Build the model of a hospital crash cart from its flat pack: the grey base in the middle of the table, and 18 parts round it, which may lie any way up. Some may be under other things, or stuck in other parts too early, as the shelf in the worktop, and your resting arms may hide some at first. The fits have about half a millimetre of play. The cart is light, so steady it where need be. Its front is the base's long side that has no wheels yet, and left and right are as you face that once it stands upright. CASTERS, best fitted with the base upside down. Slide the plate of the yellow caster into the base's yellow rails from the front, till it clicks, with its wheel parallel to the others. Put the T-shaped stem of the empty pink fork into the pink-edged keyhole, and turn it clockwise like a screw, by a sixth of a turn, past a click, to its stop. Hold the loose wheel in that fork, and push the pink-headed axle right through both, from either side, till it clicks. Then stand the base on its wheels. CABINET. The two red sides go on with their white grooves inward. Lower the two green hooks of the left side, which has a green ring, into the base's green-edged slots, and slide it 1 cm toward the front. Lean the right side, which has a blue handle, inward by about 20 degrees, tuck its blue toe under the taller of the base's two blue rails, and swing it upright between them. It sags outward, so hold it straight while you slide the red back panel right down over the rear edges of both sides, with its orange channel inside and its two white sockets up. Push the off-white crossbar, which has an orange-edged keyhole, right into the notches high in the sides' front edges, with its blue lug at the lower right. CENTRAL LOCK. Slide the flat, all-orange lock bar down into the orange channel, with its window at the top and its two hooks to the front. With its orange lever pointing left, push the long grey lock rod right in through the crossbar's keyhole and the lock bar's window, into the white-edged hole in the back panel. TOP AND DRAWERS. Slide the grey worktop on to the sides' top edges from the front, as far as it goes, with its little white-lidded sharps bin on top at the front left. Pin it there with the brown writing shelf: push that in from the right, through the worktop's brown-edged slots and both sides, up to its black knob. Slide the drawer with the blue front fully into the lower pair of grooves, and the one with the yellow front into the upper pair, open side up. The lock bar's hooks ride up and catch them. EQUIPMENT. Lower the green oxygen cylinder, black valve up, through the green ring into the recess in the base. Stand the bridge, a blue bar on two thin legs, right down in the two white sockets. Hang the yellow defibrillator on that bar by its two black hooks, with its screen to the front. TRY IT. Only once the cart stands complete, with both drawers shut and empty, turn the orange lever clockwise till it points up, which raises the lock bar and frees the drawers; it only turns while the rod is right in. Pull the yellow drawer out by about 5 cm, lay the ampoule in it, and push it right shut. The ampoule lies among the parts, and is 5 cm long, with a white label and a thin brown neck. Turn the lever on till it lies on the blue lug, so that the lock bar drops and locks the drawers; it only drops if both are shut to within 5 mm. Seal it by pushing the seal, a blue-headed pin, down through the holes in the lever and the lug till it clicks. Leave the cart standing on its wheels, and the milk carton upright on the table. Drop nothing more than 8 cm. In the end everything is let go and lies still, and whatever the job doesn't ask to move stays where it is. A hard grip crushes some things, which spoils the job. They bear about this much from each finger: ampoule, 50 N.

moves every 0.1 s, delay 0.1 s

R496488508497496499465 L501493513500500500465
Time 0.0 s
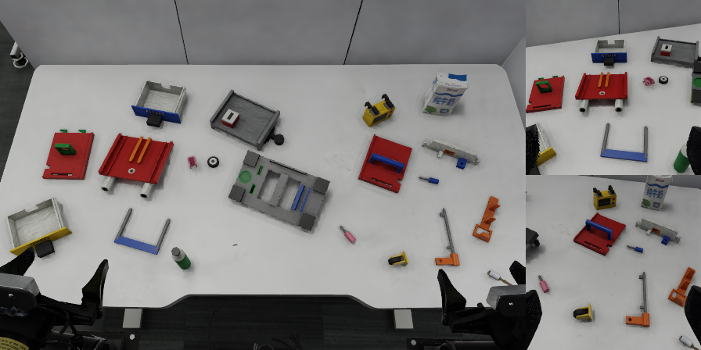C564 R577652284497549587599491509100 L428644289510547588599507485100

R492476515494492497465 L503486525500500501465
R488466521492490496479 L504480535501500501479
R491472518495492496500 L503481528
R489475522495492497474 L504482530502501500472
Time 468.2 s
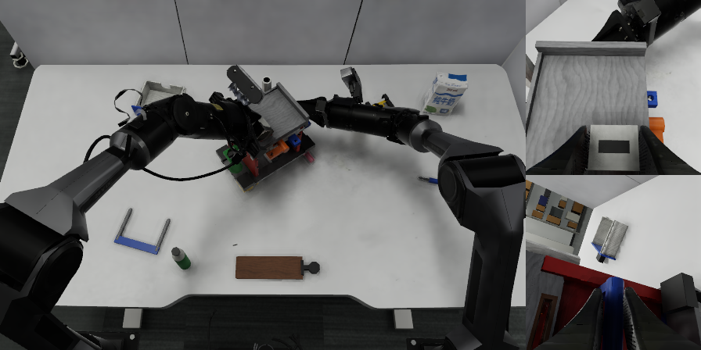C564 R515681378411525537538587533013 L499663355558572538557498418032

L498499505502502501490
L498499505502502501490
L500499503
L501500500501502501490
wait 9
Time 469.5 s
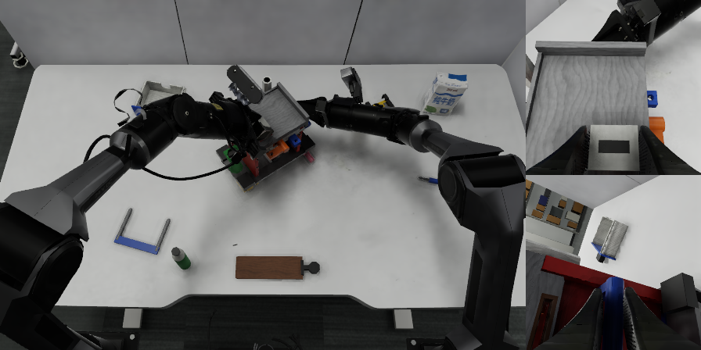C564 R515681378411525537538586533013 L499663356558572538556498417032

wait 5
L501500499
hold
L499499501501499500490
L497499504
L497499504
L496498506
L494498508502498500490
L493498509503497500490
L492497511503497500490
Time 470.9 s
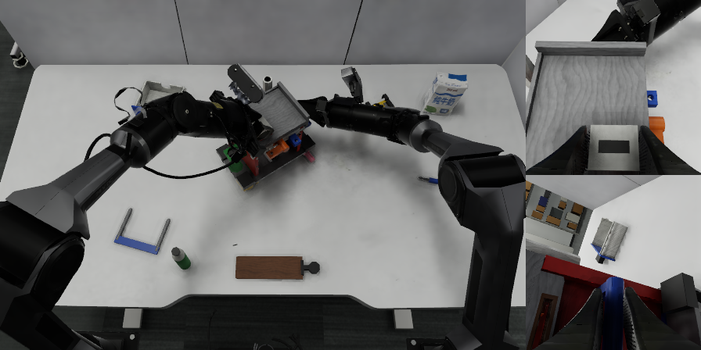C564 R515681378411525538538586533013 L499663356558572538556498417032

L490497513504496500490
L489496514504496500490
L489496514504496500490
L490496514504496500490
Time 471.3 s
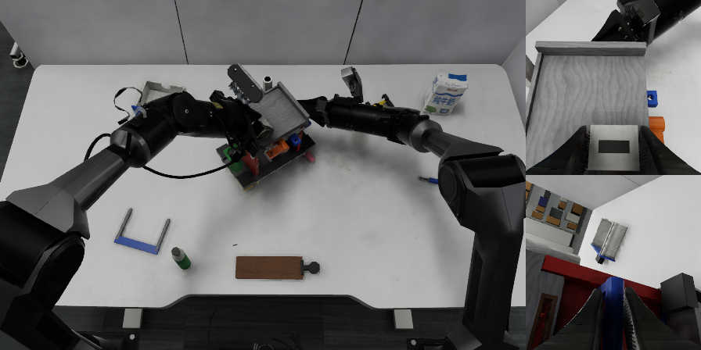C564 R515681379411525538538586533013 L499663356558572538555499417032

L492497511503496500490
L493498509502497500490
L495498506
L497499504501498500490
L498499502500499500490
L500500500
L500500499
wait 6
L499500501499499499514
L499500501499499499511
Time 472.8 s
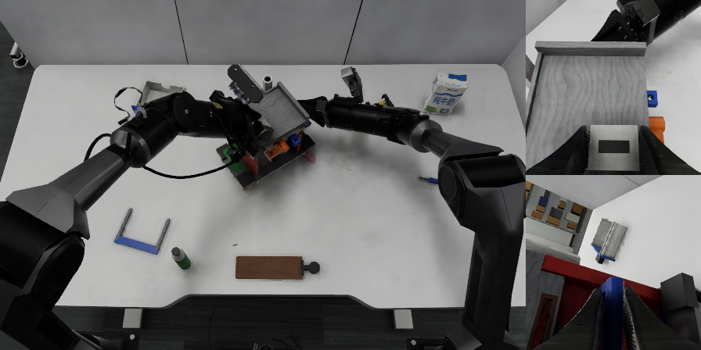C564 R515681378411525538538586533013 L499663356558572538555499417032

L499500500499500500510
hold
L501501498
R501500502 L501501498
L501501498
L500501498
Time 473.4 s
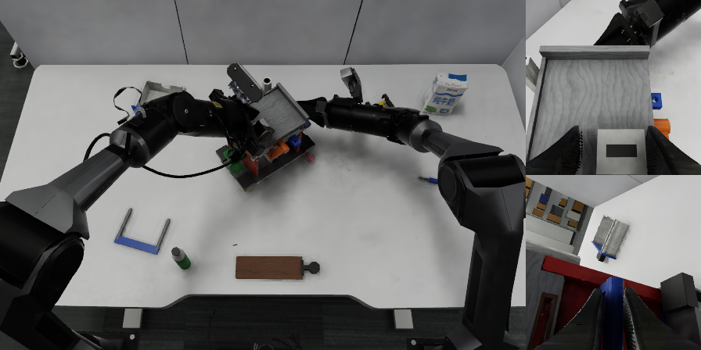C564 R515681378410524537538586534013 L499663356558572538555500417042

L500502499
L500502499
L501502499
L501502499
